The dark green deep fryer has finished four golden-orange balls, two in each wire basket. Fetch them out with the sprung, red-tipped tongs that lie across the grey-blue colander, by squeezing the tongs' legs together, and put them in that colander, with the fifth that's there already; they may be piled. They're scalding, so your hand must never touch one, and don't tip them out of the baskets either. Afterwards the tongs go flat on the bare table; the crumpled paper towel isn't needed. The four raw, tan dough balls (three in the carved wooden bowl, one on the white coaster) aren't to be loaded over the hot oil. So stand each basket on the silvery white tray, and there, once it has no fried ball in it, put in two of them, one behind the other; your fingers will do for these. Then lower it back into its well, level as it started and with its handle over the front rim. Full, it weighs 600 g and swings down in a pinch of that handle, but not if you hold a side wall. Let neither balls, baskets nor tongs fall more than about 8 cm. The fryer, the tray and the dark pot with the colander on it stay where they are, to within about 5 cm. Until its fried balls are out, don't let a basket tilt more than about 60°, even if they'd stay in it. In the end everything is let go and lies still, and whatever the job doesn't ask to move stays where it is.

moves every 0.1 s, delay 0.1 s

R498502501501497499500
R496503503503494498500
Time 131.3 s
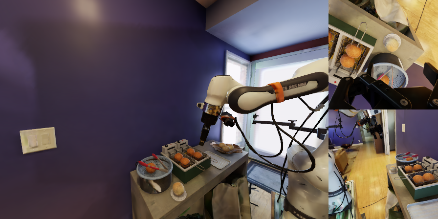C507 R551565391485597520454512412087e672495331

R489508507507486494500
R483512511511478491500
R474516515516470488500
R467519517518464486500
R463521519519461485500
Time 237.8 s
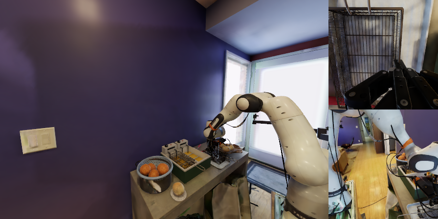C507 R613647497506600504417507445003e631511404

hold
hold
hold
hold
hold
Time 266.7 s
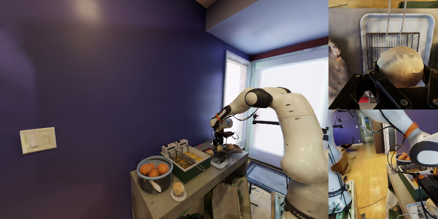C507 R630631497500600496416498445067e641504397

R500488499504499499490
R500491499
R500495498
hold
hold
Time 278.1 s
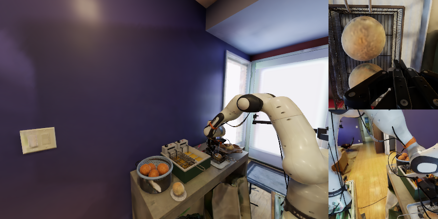C507 R612648498500600500417500444004e634512406

R500499500500500500495
R500499500500500500495
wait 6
R500496500501500498495
R500493500502500496495
R501487500505500492495
R500482500507500488496
R499473499507500490496
R498463500506501493496
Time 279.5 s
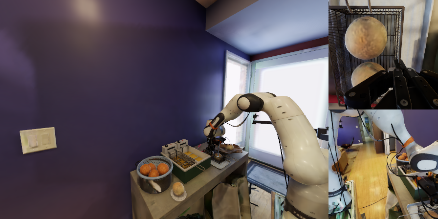C507 R613645498506600503418506443004e633510403

R501444501505501495496
R506428502503502496496
R506418499502502496496
R504414498501502496496
R491425494501502496496
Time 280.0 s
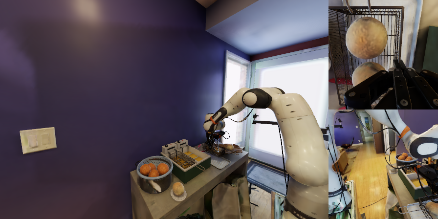C507 R611628498507600506418509443004e634504395

R480438492501501496496
R460459486501501496496
R445475481501501496496
R430487477501501495496
R422492475502501495496
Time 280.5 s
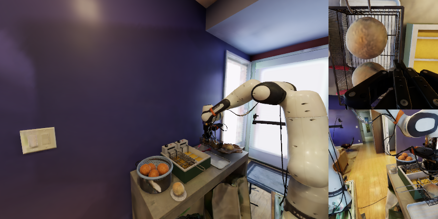C507 R598610491507600506419509442004e635498385

R421492476502501495496
R422492479502501495496
R432495485502502495496
R439498491502502495496
R455506498502502495496
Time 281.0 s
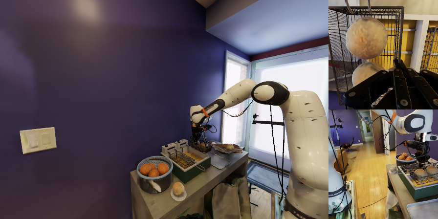C507 R565610476507600505421508440004e628499384

R466513503503502495496
R481514509503503495496
R490513512503503496496
R495506515503503497496
R496500516504502497496
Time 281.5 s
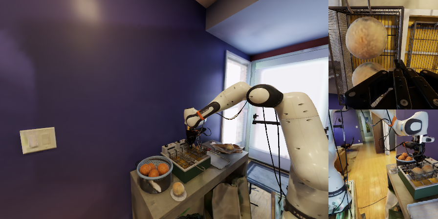C507 R558615473508600504421509440004e623502386

R496496516504502498496
R496495516505502498496
R497495515504502498496
R497495515504502498496
R497496513504502498496
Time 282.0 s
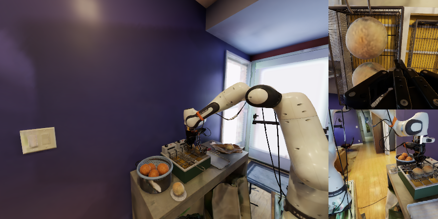C507 R557615474509599505420510440004e622503386

R498498509502502498496
R499501504
hold
R501501498
R501499497
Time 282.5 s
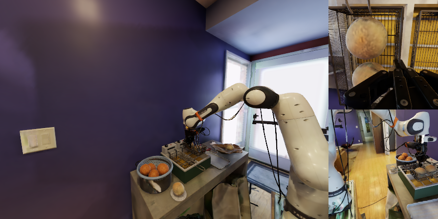C507 R556615477510599508419513442004e621503388

R502498497
R502497497
R502498498
R502498498
R501499498
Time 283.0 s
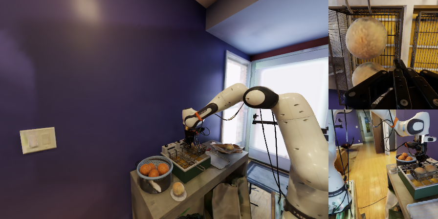C507 R556615477511599507420513442004e621504388

R501499498
R501499499
R501504498
R501509498501500499496
R501522498
R501535498
R500543499
R499547501
R498541503
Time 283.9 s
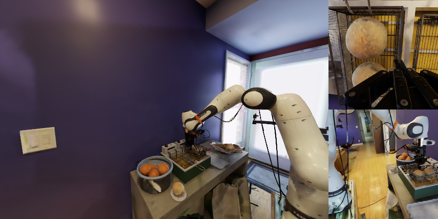C507 R557622476513599507420514442004e619505389

R498533503
R498524503
R498518502
R498512502
R498509502
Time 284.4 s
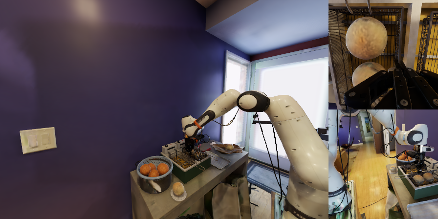C507 R557632476514599506420515442004e617509392

R498507501
R499507501
R499507501
R499507501
R500506501
R500504500
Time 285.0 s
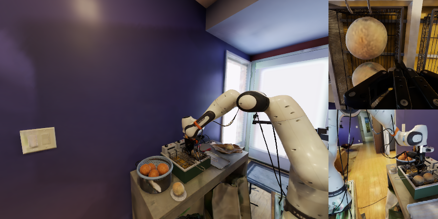C507 R557633476512599507420514442004e617509392

R500502500
hold
hold
R500501500501500500516
R500501500501500500516
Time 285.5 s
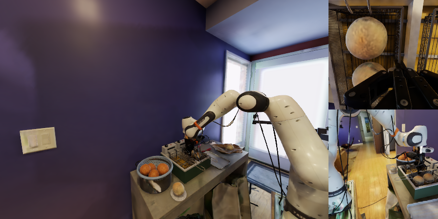C507 R557633476512599508420514442004e616509393

R500501499500500500515
R502502496499500500505
R501502495
R501503495
R501502495
R501502495
R501502496
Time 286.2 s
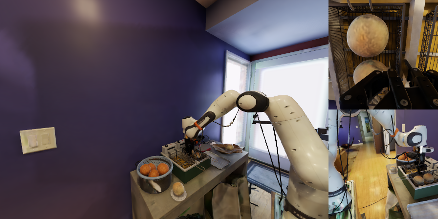C507 R557633477512599510420515442020e616509392

R500502496
R500502497
R499495497
R499488497
R498468498
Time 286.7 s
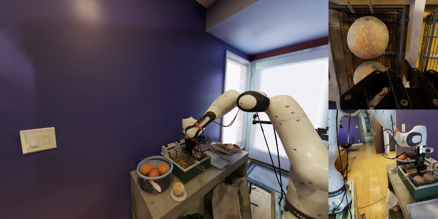C507 R557633477512599509420515442019e617508392

R498449498
R491438493
R483434488497500501500
R464450475496500504500
R448467466494500505500
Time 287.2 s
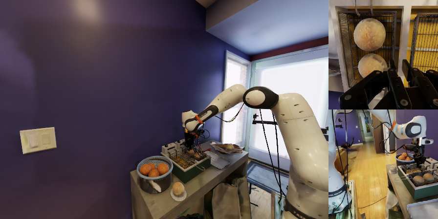C507 R554617474511599509419514443019e620504387

R439485460494500506500
R435495459493501506500
R443499467494501505500
R450500475495501504500
R463500488496502502500
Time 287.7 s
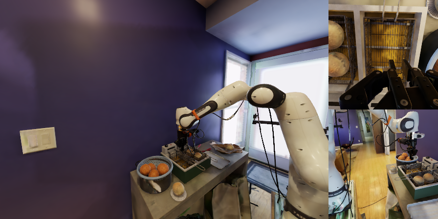C507 R532611455502600503420503441019e618502382

R472500495496502502500
R482499503497502501500
R489499506497502500500
R492498508
R493498507
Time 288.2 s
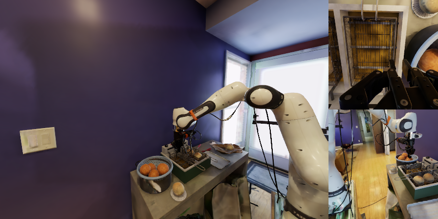C507 R527612452500600502419501441019e616504383

R493498507
R493498507
R493498508
R494498507
R496498506
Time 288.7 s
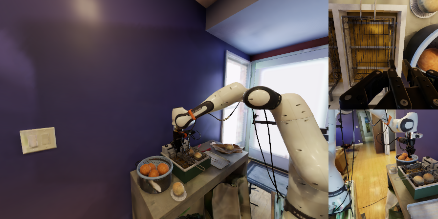C507 R525612453501600500419500442019e615505384

R499498503
R500498501
R501498499
R501499498
R501499498
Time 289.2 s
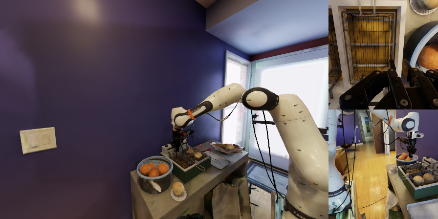C507 R524612454500600499418500442019e614506385

R501499498
R502499498
R501499498
R501499498
R501499498
R502499498
R501507498
R501514499
R501533499
R499549500
R497556502
R496555504
R496543505
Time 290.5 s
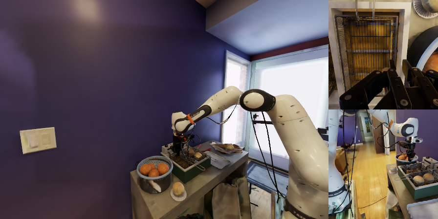C507 R526625452502600498418500442019e612508387

R496532506503499502500
R496518506503499502500
R497509506503499502500
R498505506503499501500
R498504506503499501500
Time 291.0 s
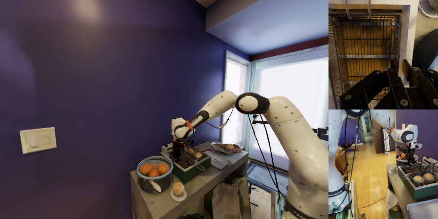C507 R525632452501600497419499442019e609511389

R498504506503499501500
R498504506503499501500
R499504505
R500504504
R501503503
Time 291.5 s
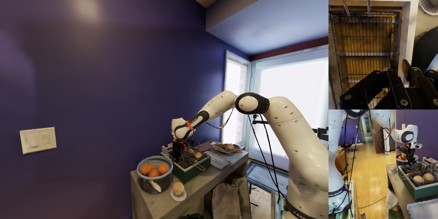C507 R524632453500600499419499442019e609511389

R501502502
hold
hold
hold
hold
R499499499500500500480
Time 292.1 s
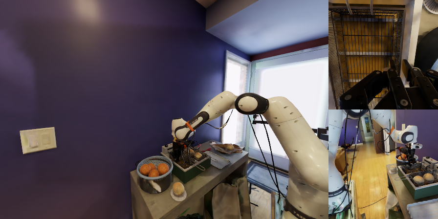C507 R525633454500600500419500441019e609512389

R500499500500501500480
R500499500500501500484
R500499500500501500494
R500499500500500500495
R500499500500500500495
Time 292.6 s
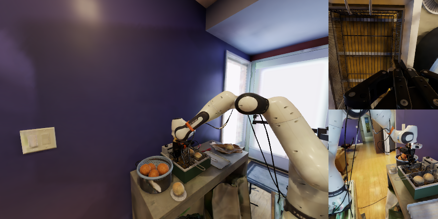C507 R525633454500600500419500441004e609511389

R500499500500500500495
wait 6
R500495500500500499495
R500490500501501498495
R500476500502501496495
R501464499502501495496
R501445498502500496496
R502430499501500497496
R510427502
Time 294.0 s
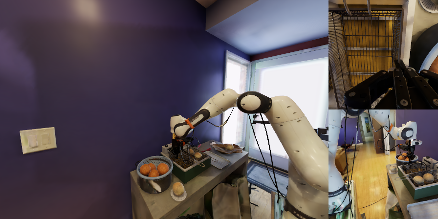C507 R524622454503600503419504442003e611509386

R518431505
R534448512
R547465518
R565482527
R579493531497499499496
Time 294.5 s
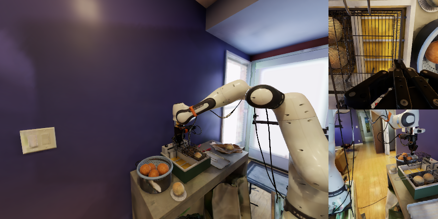C507 R534602461504600506417506444003e619502382

R587498532497499499496
R588498532497499500496
R585496530498498502496
R582496530498498503496
R580496530499498504496
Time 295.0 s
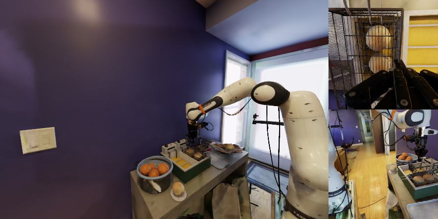C507 R564603476508600504417509446003e628499382

R578496530499498504496
R576496530499498504496
R573496530499498504496
R565500528499497504496
R557504526499497504496
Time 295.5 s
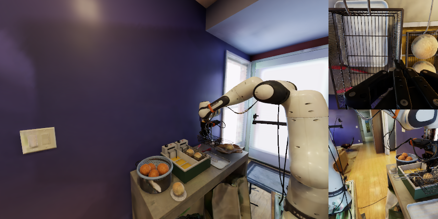C507 R600603491508600503416508446003e636497384

R541519520500497504496
R528532517500497504496
R512553511499497503496
R502568506499498503496
R496573504499498503496
